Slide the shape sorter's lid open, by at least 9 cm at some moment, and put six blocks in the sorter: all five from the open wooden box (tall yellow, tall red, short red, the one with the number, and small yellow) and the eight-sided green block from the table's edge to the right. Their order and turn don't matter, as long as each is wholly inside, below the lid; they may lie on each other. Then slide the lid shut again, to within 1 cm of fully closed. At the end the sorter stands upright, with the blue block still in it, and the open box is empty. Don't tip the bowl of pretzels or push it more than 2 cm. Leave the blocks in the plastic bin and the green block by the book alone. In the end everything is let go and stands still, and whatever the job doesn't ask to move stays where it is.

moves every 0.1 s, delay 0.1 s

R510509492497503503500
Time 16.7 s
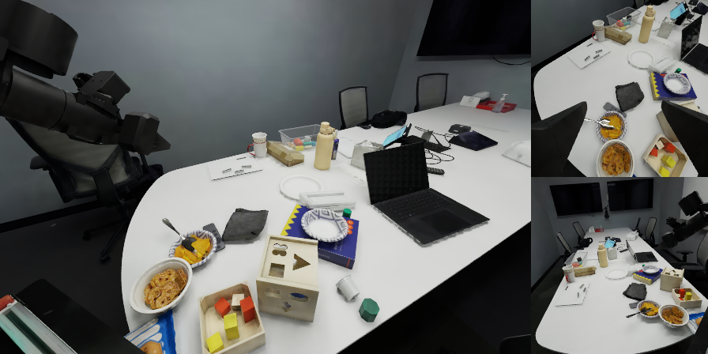C532 R442535352533561572592497461086

R519518484495506506500
R533530473491512510500
R541537466489515513500
R545541461487517514500
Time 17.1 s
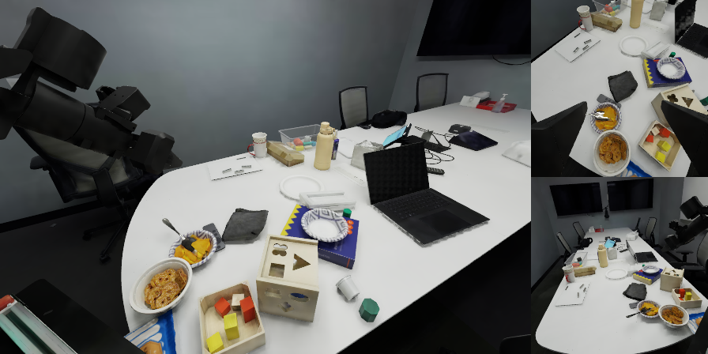C532 R452543344534570562587501450086

R545541461487518512500
R546540462488519510500
R546540461488520510500
R541537465489518508500
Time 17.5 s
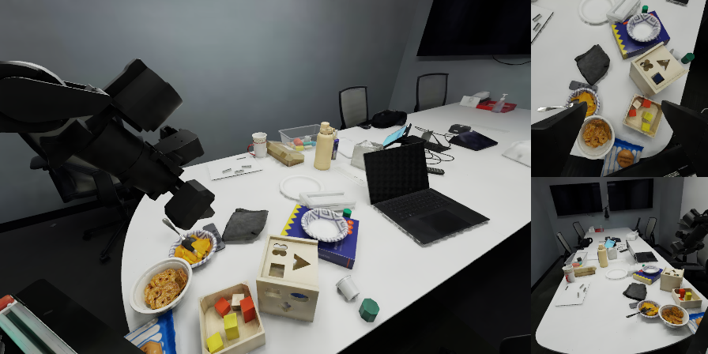C532 R472560330535585540571504429086

R537533468490516506500
R527522477493512504500
R519516484495509502500
R509507494498504501500
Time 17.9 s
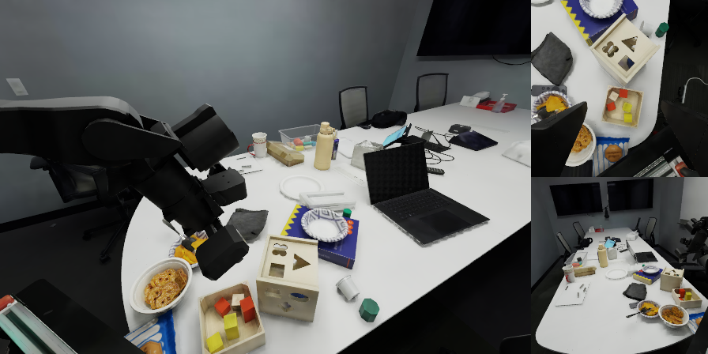C532 R486572318534592521555499416086

R503503498
hold
hold
hold
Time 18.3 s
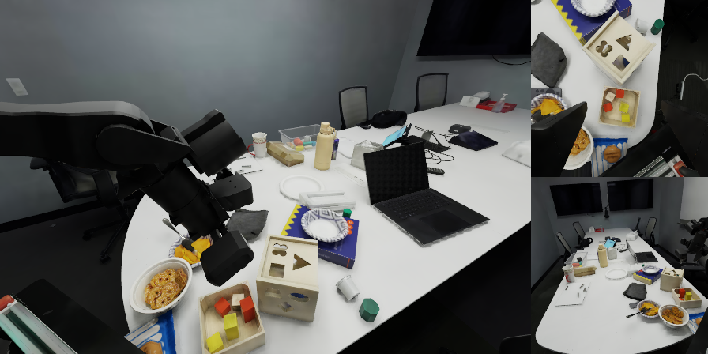C532 R488573317534592519553498415086

R514508500500503499500
R528517500500505498500
R546527500500509496491
R558533501501512495491
R564537501501513494493
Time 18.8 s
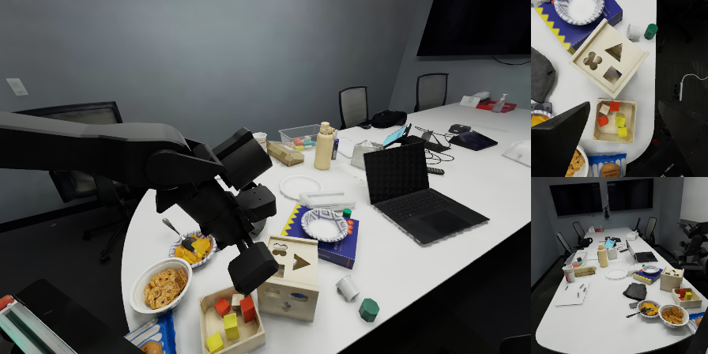C532 R501581318538591516545497411077

R566537501502513493500
R565537500502513494491
R565536501503512494500
R565535501503512493492
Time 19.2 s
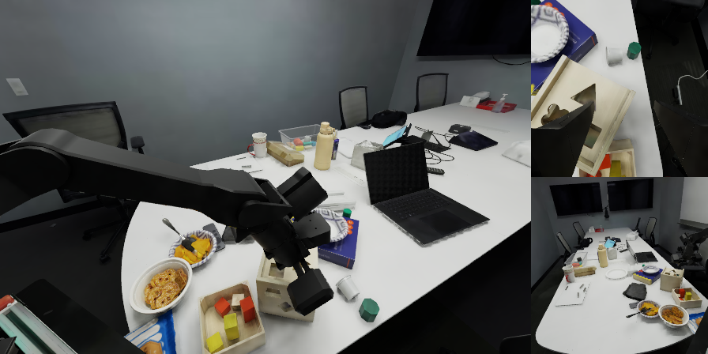C532 R527597318548587511528496404065

R565535501503512493500
R564534501503512493491
R561534501503511493500
R549526500503509494494
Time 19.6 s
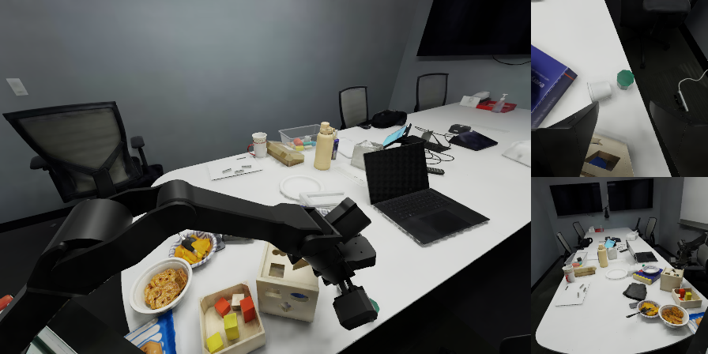C532 R553612319557582505512498401055

R537521500502507496500
R522514500501504498500
R510512501
R502507500
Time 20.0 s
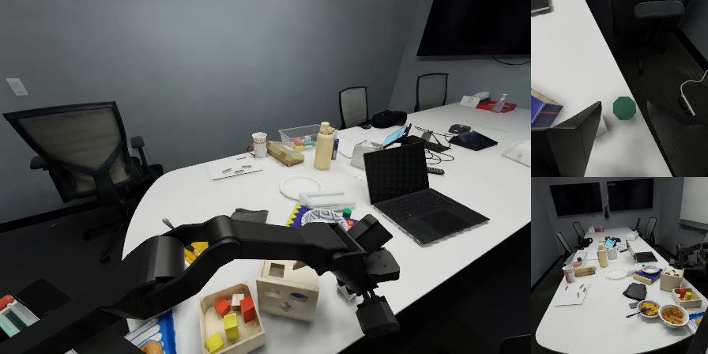C532 R566620319561579502504500400053

R500503500
hold
hold
hold
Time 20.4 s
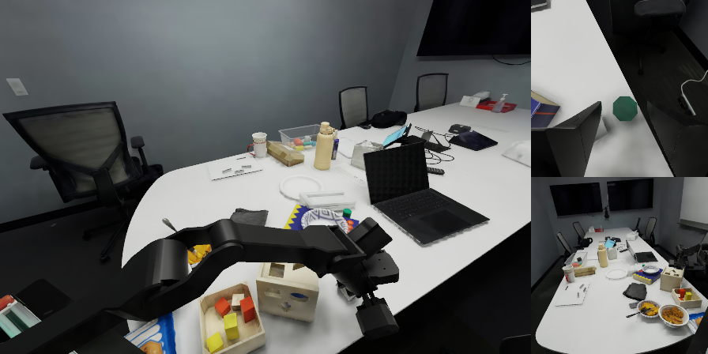C532 R566622319561579502504500400053

hold
R501510498
R501522498
R499524498
R499520499
R500514501
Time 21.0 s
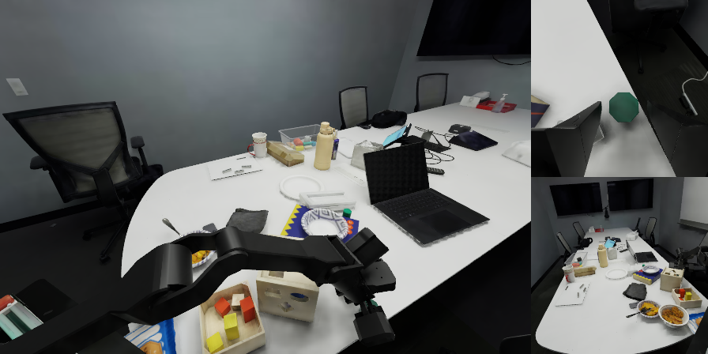C532 R566628318561579502503500400053

R500511501
R500507500500500501470
R500503500500500501470
R500501500500500500484
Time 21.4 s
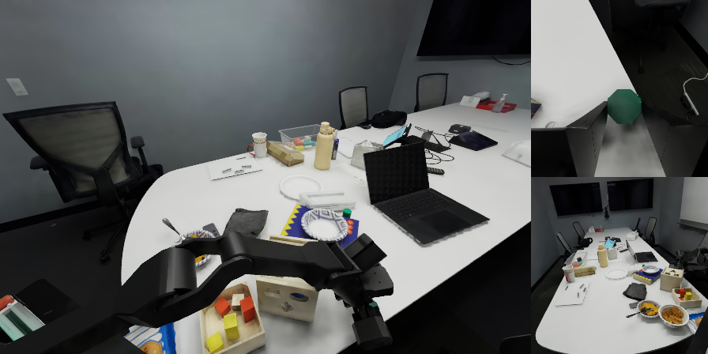C532 R566632318561579502503500400035

R499502500500500500491
R499501500500500500491
R499501500500500500491
hold
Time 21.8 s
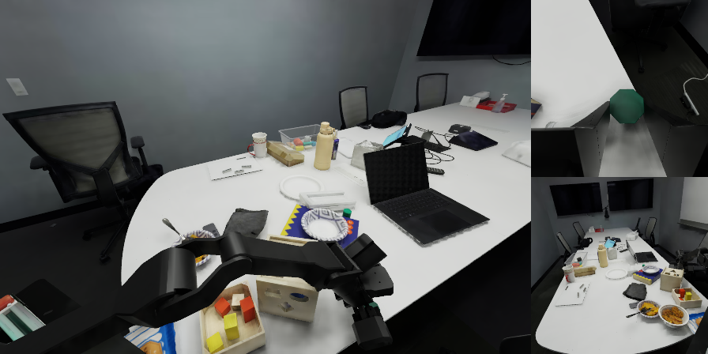C532 R566632318561579502503500400032

R500487500
R499473500501500499490
R499451500501499497490
R499437500501499495490
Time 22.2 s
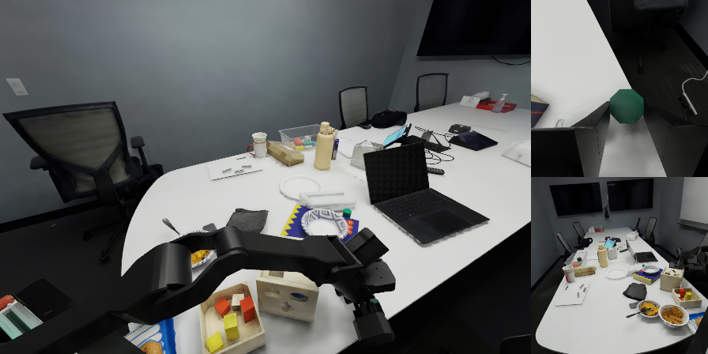C532 R566625318561579502503500400032

R487438505501498496490
R475445508501497497490
R455463514500495500490
R443476519499494501490
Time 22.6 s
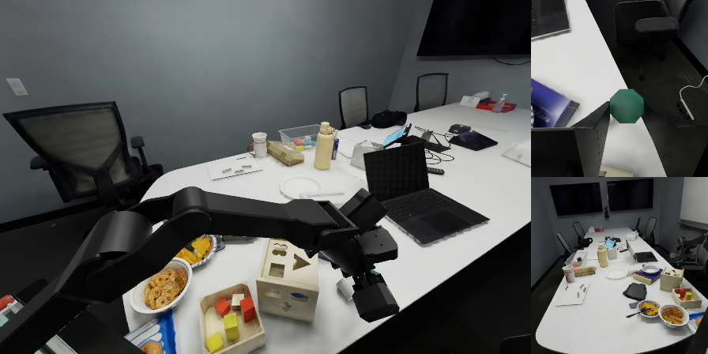C532 R559602320565576505507501400032

R436487522499493502490
R435491521499493503490
R436492520499493502490
R436492521499493502490
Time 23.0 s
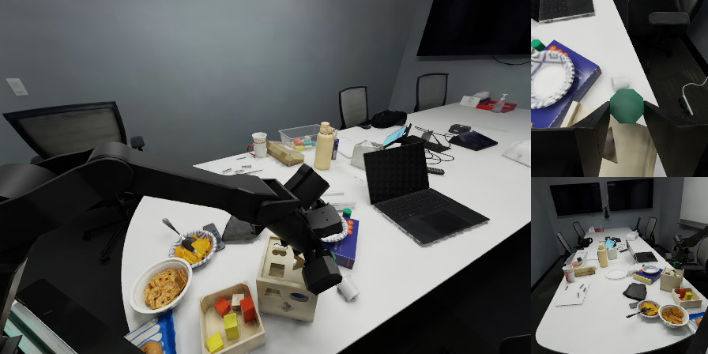C532 R534596329561578511517500401032

R444495518500494502490
R452498515500495502490
R469503510500497501490
R481507506
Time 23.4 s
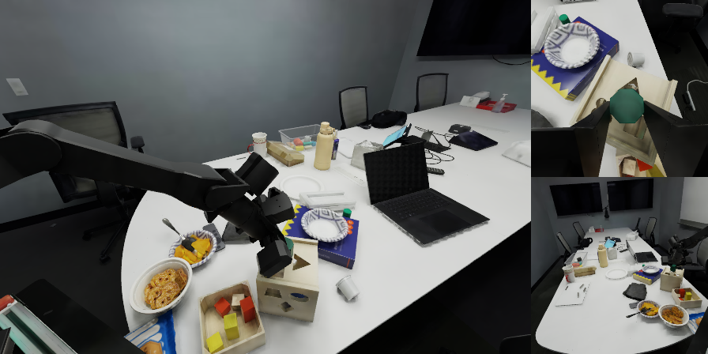C532 R512594336558580515525500403032

R493505502
hold
hold
hold
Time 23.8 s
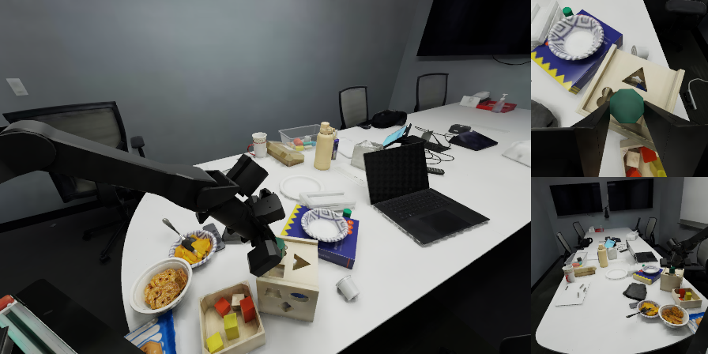C532 R509595337558580515525500403032

R500509500
R501519500
R500520499
R500515499
R513507497
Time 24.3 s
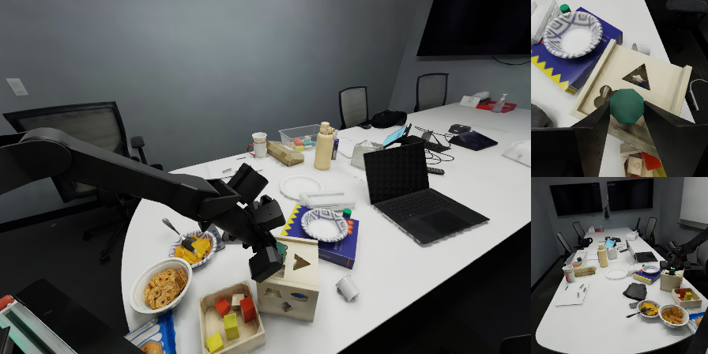C532 R510600336559579516525500403032

R525505493
R533505490499499501490
R535505490
R537504491
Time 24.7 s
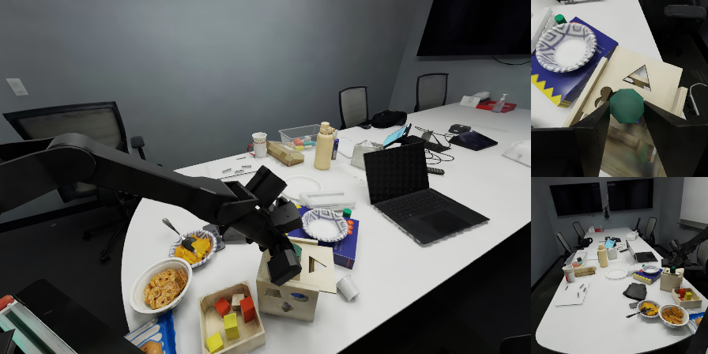C532 R521600335560578516525501403032

R537504490
R529504492
R521504493
R514504495
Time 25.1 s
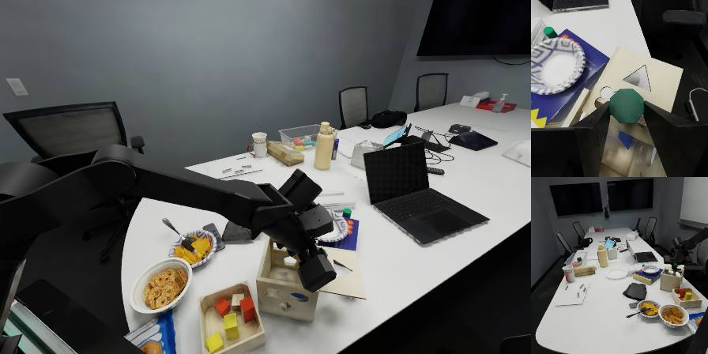C532 R534600332560578516526501403032

R510505497
R505497497
R500489498
R493482499498500504490
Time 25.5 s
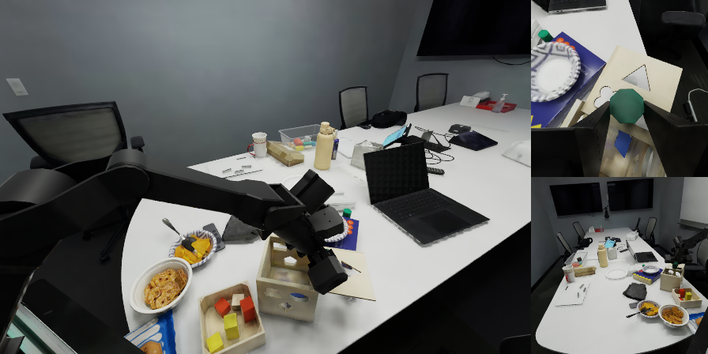C532 R538599331559580516525500403032

R489476500498500505490
R468486498495500518490
R449499495492500530490
R439506494491500535490
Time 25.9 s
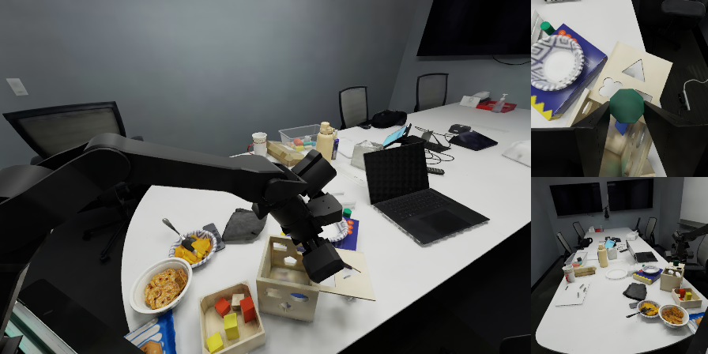C532 R530593330545589511526499403032

R441507496491500533490
R456504497493500525490
R470502498496500517490
R486502499498500508490
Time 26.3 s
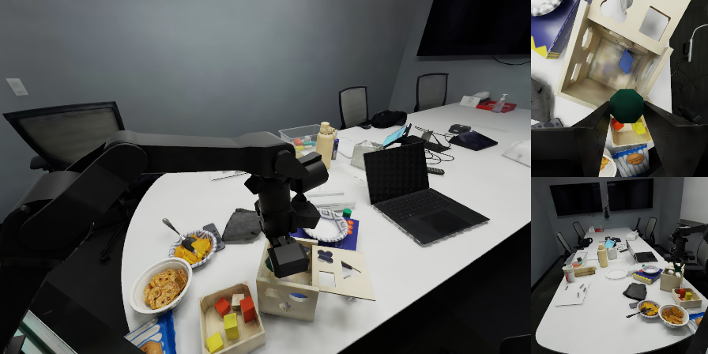C532 R509595328506600500526499403032

R496501499
hold
hold
hold
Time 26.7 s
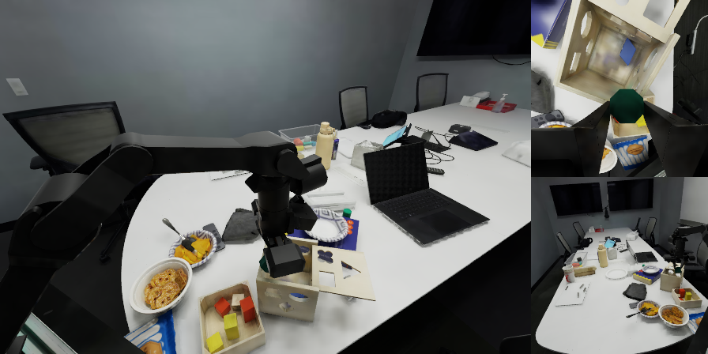C532 R507595328501600499526499403032

R503501504499510498490
R507501508499520497490
R510505511498528495490
R512508512498531494490
R509520508498523497490
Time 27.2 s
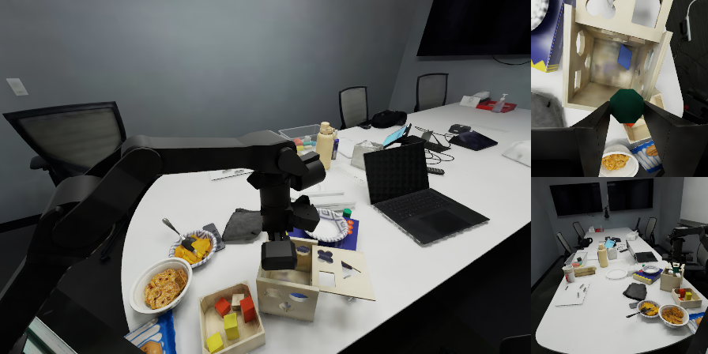C532 R511597331506600496498496400032

R505529505499514499490
R502534501499505500490
R501533501
R501530500
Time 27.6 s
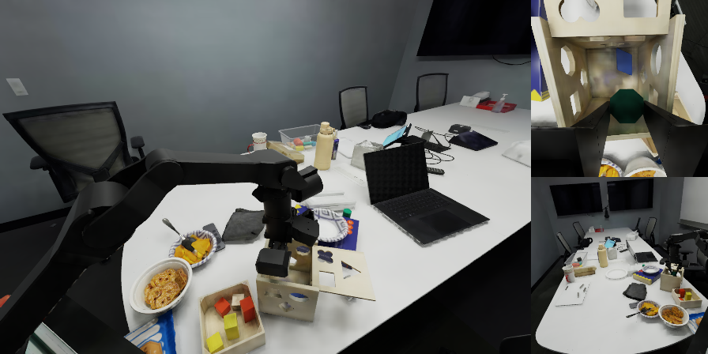C532 R513608332507599492479494402032

R500530500
R500527500
R500525500
R500514500499500501508
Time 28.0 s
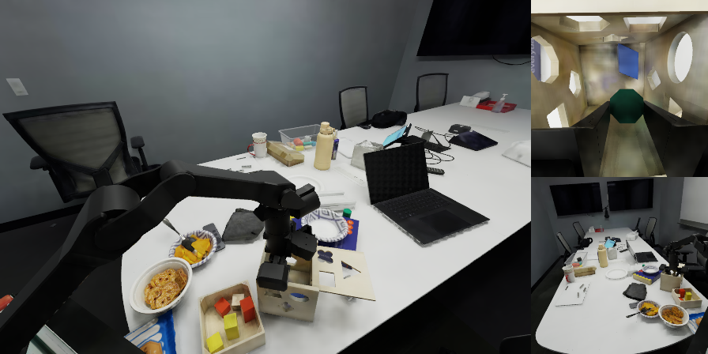C532 R513619332507599492479494402032

R500505500
R500500500500500500514
R499501499500500500512
R500500500500500500507
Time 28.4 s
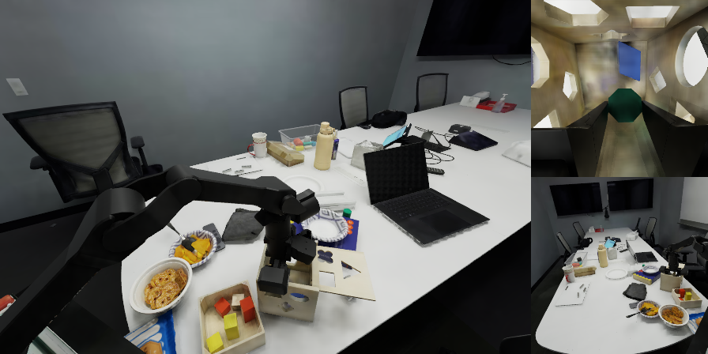C532 R513622332507599492479493402043

hold
hold
hold
hold
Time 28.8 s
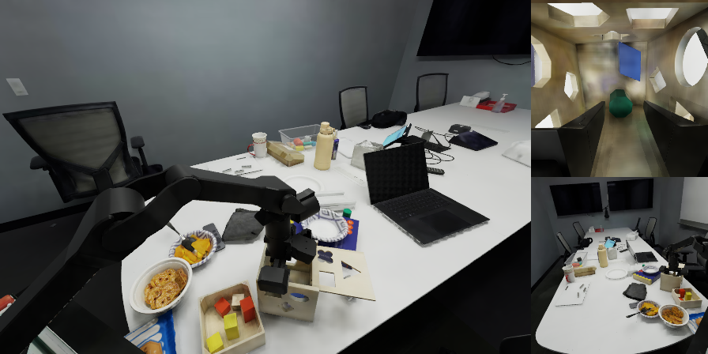C532 R513621332507599492479493402044

R500488499
R500475499
R499463500
R498457499
R483465487501492498500
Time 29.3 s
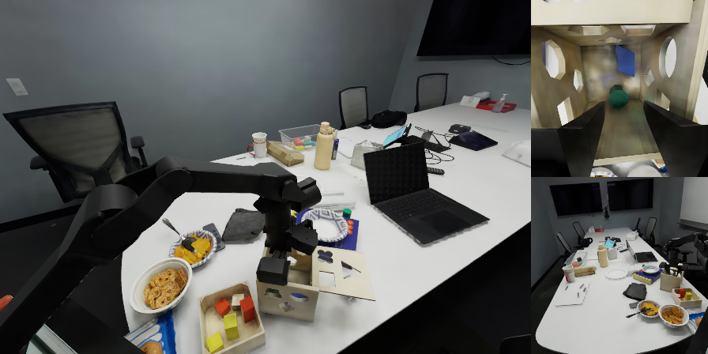C532 R513611332506599492479493402044

R470475475503485495500
R455490464503479494500
R448497460503476493500
R449506461502476492500
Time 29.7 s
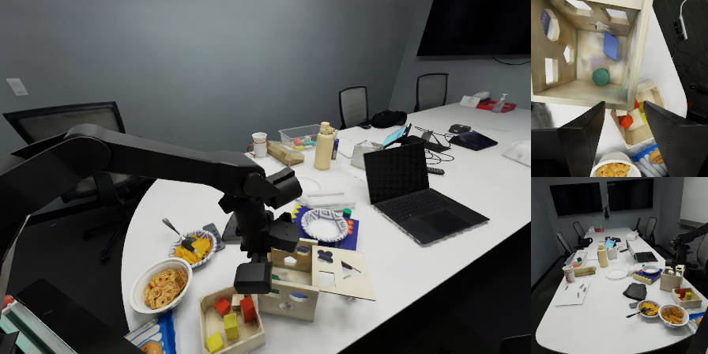C532 R499602321514599497501497400044

R453513464501478492500
R471525477501486495500
R486533489500493497500
R496531497
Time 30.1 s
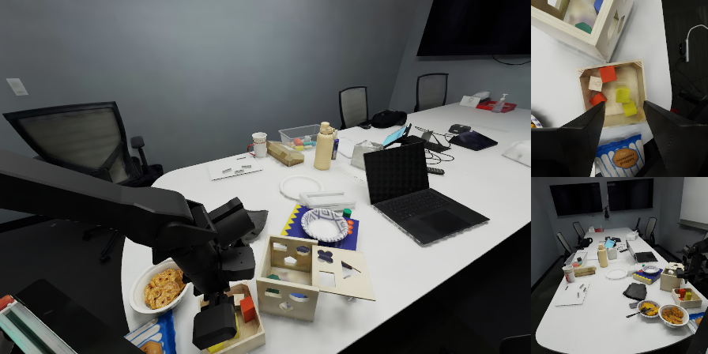C532 R483609310522597504526498403044

R498526500
R500513500
R499504500
hold
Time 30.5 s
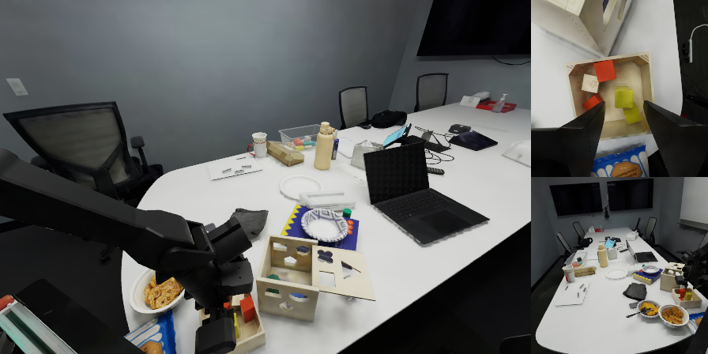C532 R482617309523597505526498404044

hold
R501511499500501500500
R501522499500503500500
R500522499
R500517499
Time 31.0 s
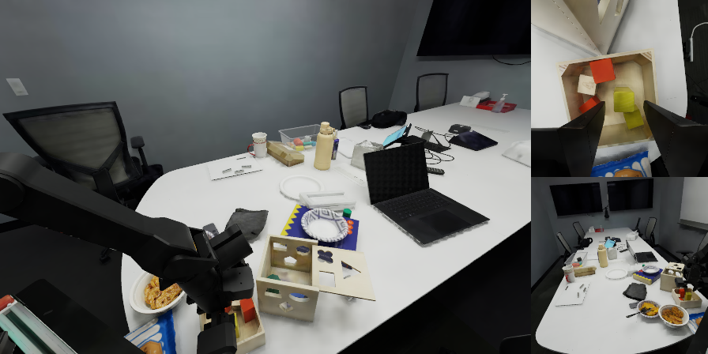C532 R482622309523597504524498403044

R500513500
R500511500
R500506500500499500469
R500503500500500501469
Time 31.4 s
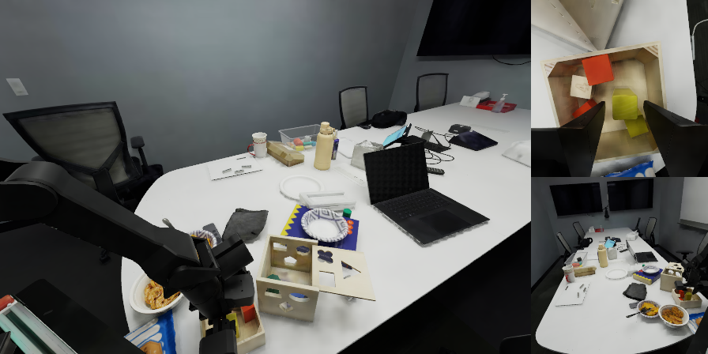C532 R482627309523597504524498403037

R500500500500500500483
R500500501500500500491
R500500500500500500491
R500500501501500500491
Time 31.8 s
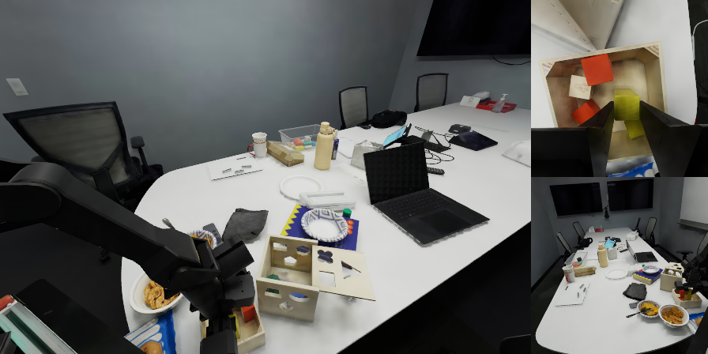C532 R482627309523597504524498403024

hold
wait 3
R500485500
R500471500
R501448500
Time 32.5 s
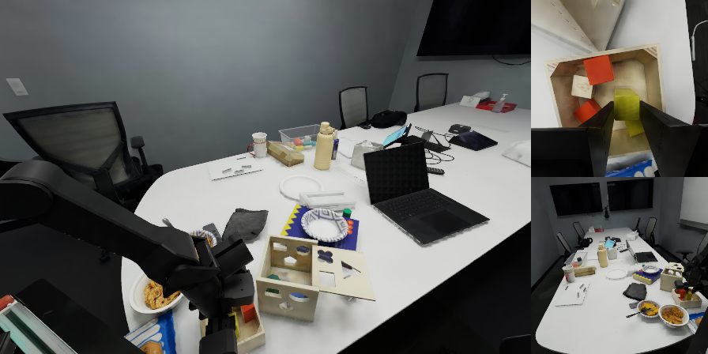C532 R482624309523597504524499403024

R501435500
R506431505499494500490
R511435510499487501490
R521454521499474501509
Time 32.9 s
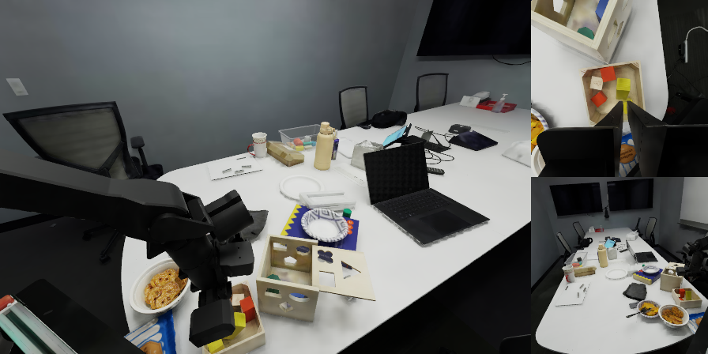C532 R484599310522597505529498404010

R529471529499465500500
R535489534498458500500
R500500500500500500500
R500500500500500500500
